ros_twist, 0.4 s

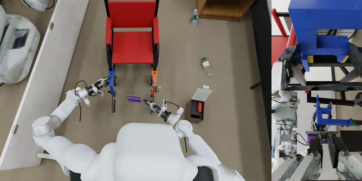R 387 -14 348, 58 80 -16, -3 -17 -98, 11. L 552 217 276, 56 -82 -3, -3 1 -100, 68. Camera 45 21 1440, 35 2 -94, 6 -100 0

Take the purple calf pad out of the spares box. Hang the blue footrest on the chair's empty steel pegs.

right_twist: {linear: {x: 0.000, y: 0.000, z: 0.000}, angular: {x: 0.00, y: 0.00, z: 0.00}}
right_gripper: {position: 0.000}
left_twist: {linear: {x: 0.000, y: 0.000, z: -0.001}, angular: {x: 0.02, y: -0.01, z: 0.00}}
left_gripper: {position: 0.088}
